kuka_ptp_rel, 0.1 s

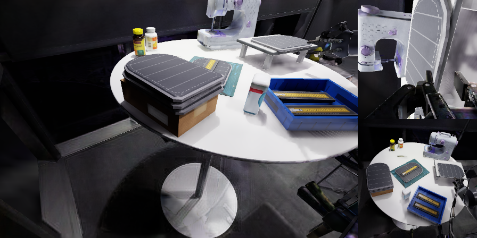R joints -22 19 -10 -136 141 131 106, 578 -260 97, 94 -2 -35, -35 -10 -93, 35. Camera 289 508 273, 64 -44 -63, -54 -84 4

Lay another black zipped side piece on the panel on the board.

PTP_REL {A1 -0.13, A2 -0.19, A3 -0.50, A4 0.47, A5 -4.33, A6 0.01, A7 -0.36}
GRIP(33.9)
